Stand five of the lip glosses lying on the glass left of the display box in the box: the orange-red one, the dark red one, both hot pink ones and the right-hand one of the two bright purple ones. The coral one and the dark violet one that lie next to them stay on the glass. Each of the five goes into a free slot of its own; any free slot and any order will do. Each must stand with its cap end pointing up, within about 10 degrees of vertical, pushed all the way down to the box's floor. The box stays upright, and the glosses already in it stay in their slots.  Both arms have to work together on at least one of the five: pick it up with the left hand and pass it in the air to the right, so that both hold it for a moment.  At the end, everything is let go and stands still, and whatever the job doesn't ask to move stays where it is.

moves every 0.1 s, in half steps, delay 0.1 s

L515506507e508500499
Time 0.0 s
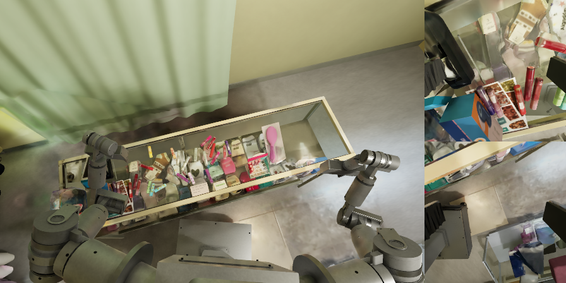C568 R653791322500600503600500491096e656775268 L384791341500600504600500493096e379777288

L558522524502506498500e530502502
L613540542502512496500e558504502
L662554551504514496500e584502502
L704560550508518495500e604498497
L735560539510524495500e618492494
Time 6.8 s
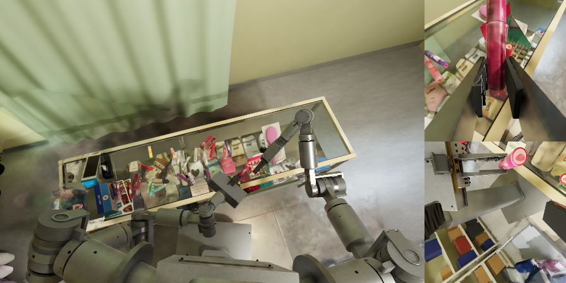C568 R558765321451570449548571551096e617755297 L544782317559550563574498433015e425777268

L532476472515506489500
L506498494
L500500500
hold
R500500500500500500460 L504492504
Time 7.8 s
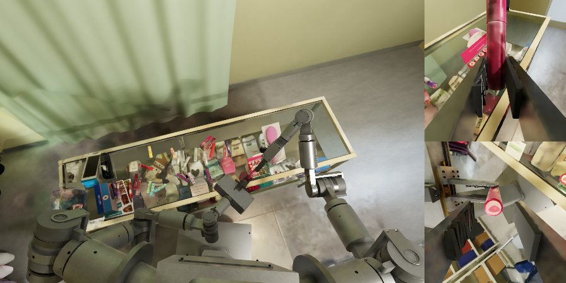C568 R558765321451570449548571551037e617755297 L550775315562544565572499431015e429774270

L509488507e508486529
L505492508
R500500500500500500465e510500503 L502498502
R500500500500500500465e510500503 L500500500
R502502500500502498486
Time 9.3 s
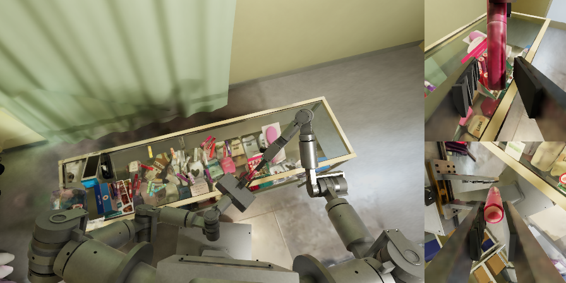C568 R558765321451571449549571551016e618754298 L551774316562544565572500431032e430773273

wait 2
R511484511 L487480487
R520470523 L474460474
R511482515 L485476483
R502496504 L500496496
hold
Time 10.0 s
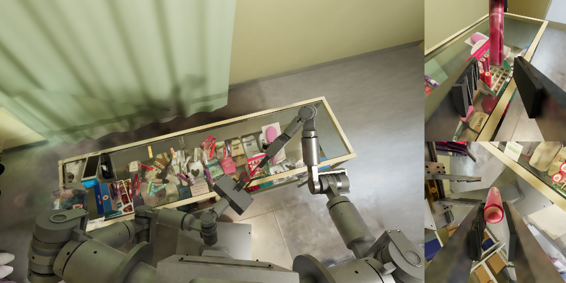C568 R560761324451571449549571551016e619752300 L548769313562544565572499431032e430773272

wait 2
R502512502504504494490e502504498
R511546507508512475490e505512492
R521582515515524455490e511522485
R534600522524534444490e517530479
R546604529532536440490e518532475
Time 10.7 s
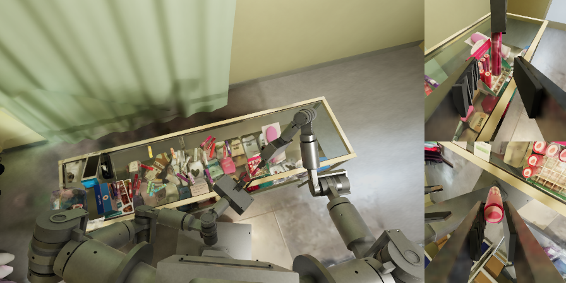C568 R565777328468589467576545547015e621756297 L548769313562544565572499431032e430773272

R552592530536536443490e518532475
R548568529537532455490e520530476
R540546523532524468490e517522481
R525526512519512481490e509514487
R508510503506504494490e504504496
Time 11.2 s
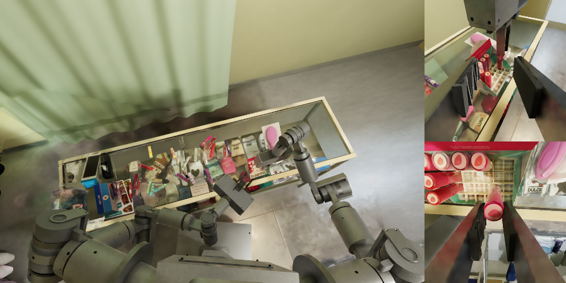C568 R576794335500600499595500531015e625762292 L548769313562544565572500431032e430773272

hold
hold
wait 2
L491512513494492500500e502498500
L469542546478474502500e510494501
L439576577458452503500e520488505
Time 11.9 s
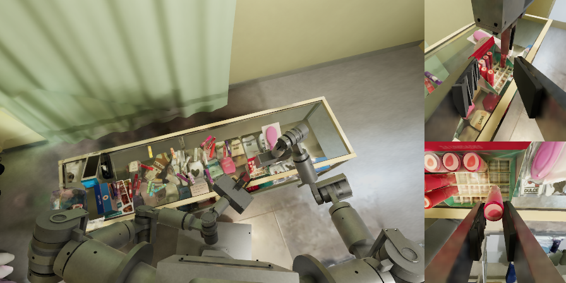C568 R576794335501600500595500530015e626763292 L545774318555550567579495438032e431772272

L410602585446434506500e529482506
L389614568440422506500e532480506
L378612537440416508500e532478506
L382598502445420512500e534478506
L398576475453430513500e528480504
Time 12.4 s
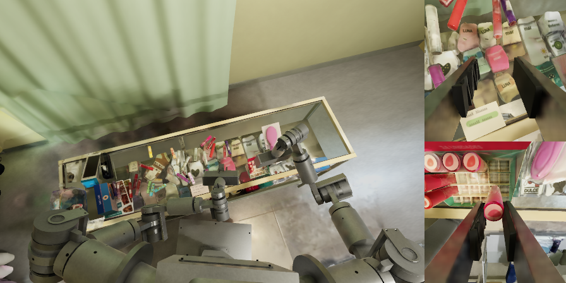C568 R576794335501600500595500530016e626763292 L513804332502587549598489515032e439768274

L425550465465446513500e522484502
L458524475480470507500e514490501
L487508491494490502500e504498500
hold
hold
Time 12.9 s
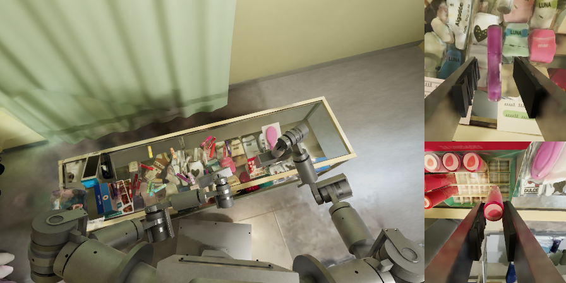C568 R576794335501600500595500530016e626763292 L502811327486594532591500541032e442765274

hold
hold
R500500496 L498502498500500500493
R502500494 L498504496500502500493
R502504496 L498508498
R500506498 L498510500e488498523
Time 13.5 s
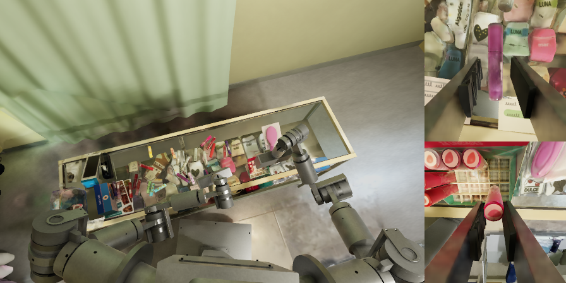C568 R576794334501600500595500530016e626763291 L502812326486594532591500541026e442765274

R500508500 L500508500e486496529
R500510500 L496508504
R500512500 L498508500
R500512500 L500510500
R502506498 L500506500e491496521
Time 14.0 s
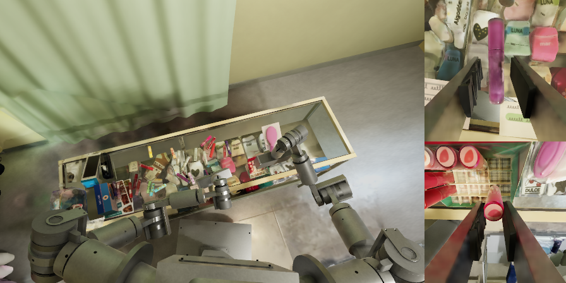C568 R576797334500600500596500530016e626764290 L502814326486594532591500540026e440765277

R502506500 L500504500e490494525
R500510500 L498506504
R500506500 L498506500
R500506500 L500504500
R500508500 L500506500e493496517
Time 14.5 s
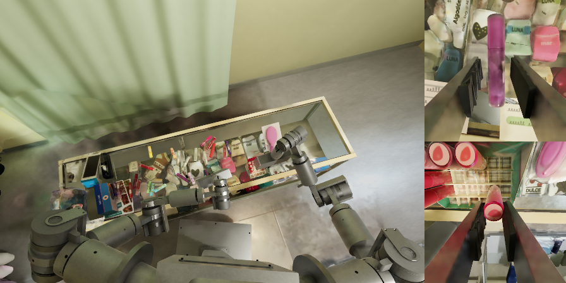C568 R576799334500600500596500530016e627765290 L502816326486594532591500540026e438765280

R500508500 L500506500e491494521
R500504500 L498502504
R500504498 L498502502
R500506500 L500504500
R502504500 L500504500
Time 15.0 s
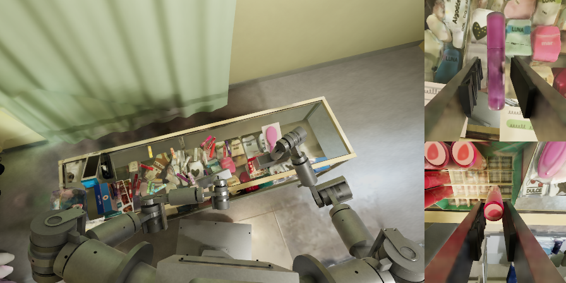C568 R576800334500600500596500530016e627766289 L502817326486594532591500540026e437764283

R502504500 L500504500e495494516
R500504500 Le493494519
R500504500
hold
R500502500
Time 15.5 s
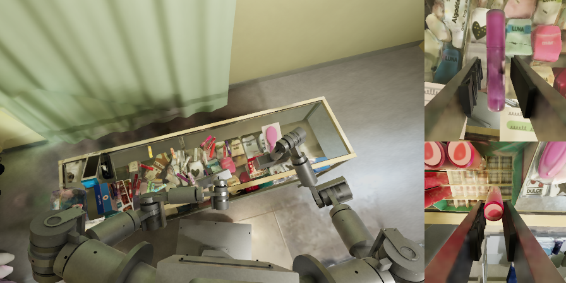C568 R576801334500600500596500530016e627766289 L502817326486594532591500540026e436763285

R500504500
R500504498 Le495494516
R500504498 Le493492519
R500500500 L500500500
L500500500
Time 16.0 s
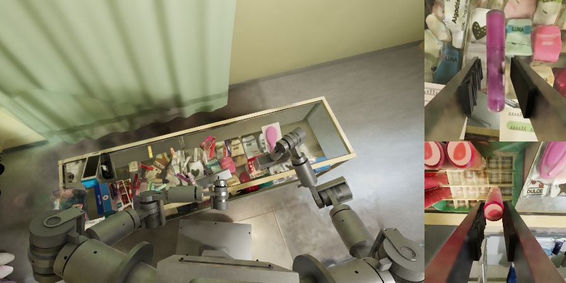C568 R576802334500600500595500530016e627766288 L502817326486594532591500541026e436763287

hold
hold
hold
hold
hold
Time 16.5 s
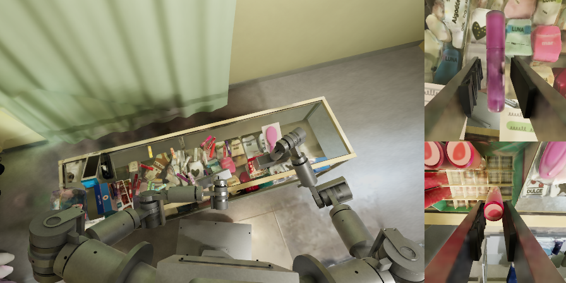C568 R576801334500600500596500530016e627766288 L502817326486594532591500540026e436763287

hold
hold
hold
R500502500500500500514 L500500500500500500485
R500502500500500500510 L500500500500500500485
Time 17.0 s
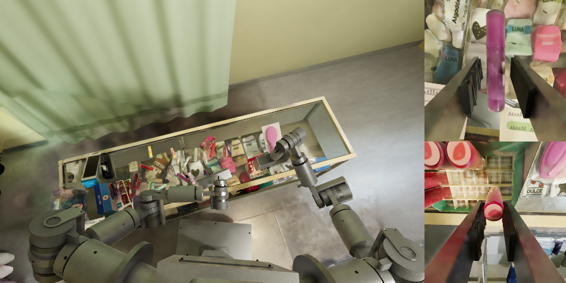C568 R576802334500600500596500530020e627766288 L502817326486594532591500541021e436763287

L500500500500500500495
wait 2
L500500500500500500506
hold
R500476500 L500480500
R500452500 L498460500
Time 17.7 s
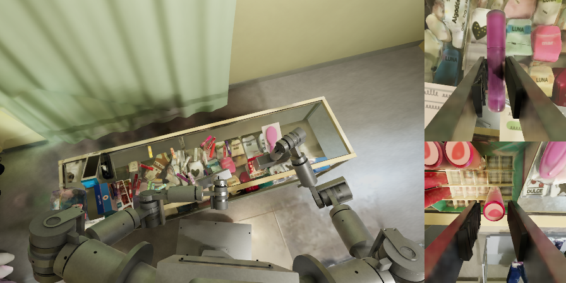C568 R577800334501600499595499530026e627766289 L502816326486594532591500541015e436762287

R496464498498498504509 L510470497504506500500
R492484495497494508509 L522484494510514497500
R494490494495494508500 L524486494510516497500
R496490494495494508500 L524488494510514499500e499492512
R494488494495494510500 L524488494510514499500e499490514
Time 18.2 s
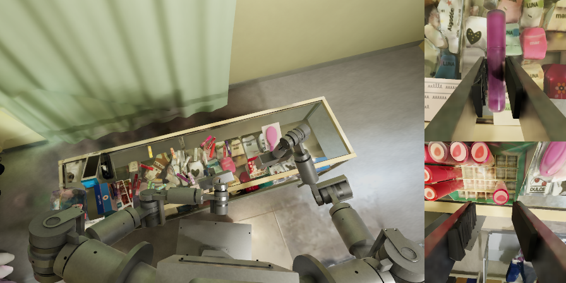C568 R575794333495600496594506534035e626764291 L506810325491592539595496532015e436762288

R494488494495494508500 L522486496510514499500
R493490492495494508500 L522486494510514497500
R493490492495494508500 L524486494510516497500
R496490494495494508500 L524488494512516499500
R494488494495496508500 L522488494512514499500
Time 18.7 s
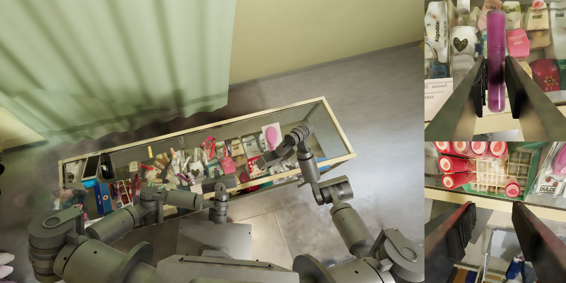C568 R573791331486599490590517539035e627763291 L514806324499587550598491516015e436760290

R493488492495496508500 L522488492510514499500
R493490492497494510500 L524486494510514499500e501490514
R494490494497494510500 L524486494510516499500e499488516
R494490494495494508500 L522486496510514497500
R495488492495494508500 L522486494510514497500
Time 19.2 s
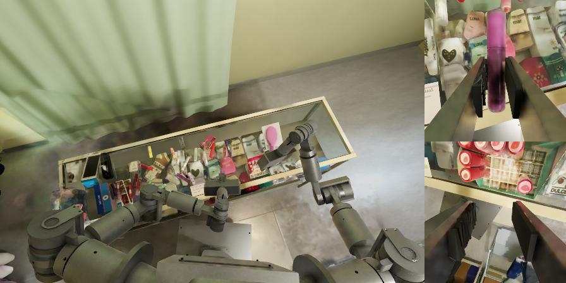C568 R571788329478596484586526543035e627763291 L520802322508581558599489502015e437759291

R493488492495494508500 L524486494510516499500
R494490494495494508500 L524488494510514499500
R494488494495494508500 L522488494510514499500
R494488494495494508500 L522486494510516499500
R494490494495494508500 L524486494512514497500
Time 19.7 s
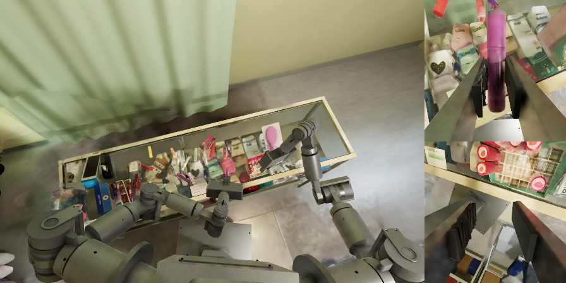C568 R570785327472593477581536546035e627763292 L527798320518575563598488486015e437758292

R493490492495494508500 L524488494512514497500
R493488492495494508500 L522488494510514499500
R494488494495494508500 L522486494510514499500e503488514
R494488494495494510500 L524486494510514499500e501488514
R493488492495494510500 L524486496510514499500
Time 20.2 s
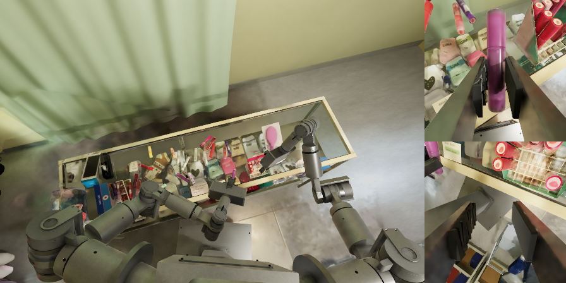C568 R568781325465589471575545549035e626762292 L533795318528568568595488472015e437756295

R493490492495494508500 L524486494510516499500
R493490492495494508500 L522486494512514499500
R494488494497494508500 L522486494512514497500
R494488494497494508500 L524488492510514497500
R493488492495494508500 L522488494510514499500
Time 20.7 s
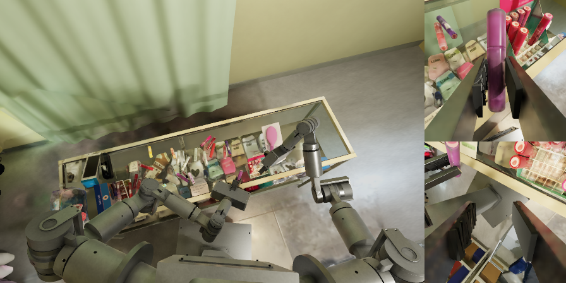C568 R566779323461585465568553551035e626762293 L539791317538561569591489459015e437755297

R493488492495494508500 L524486494510516499500
R496490494495494508500 L522486494510514499500
R498494498496498506500e510498505 L512492497506508500500
R496494496498498504500e510498503 L510494497506506500500
R498494494496496504500 L516490497508510499500
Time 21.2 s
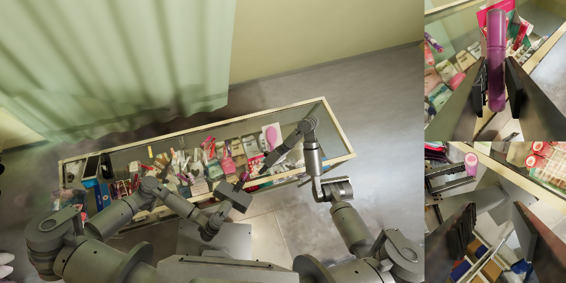C568 R565776321456580459562560551035e626761293 L545788315548554569585492448015e437753299

R496492496496496506500 L516490497508510499500
R496492496496496506500 L514492497506508500500
R496494496496496504500 L514494497506508500500
R496494496498496504500 L512492497506508500500
R498494498 L508494497504506500500
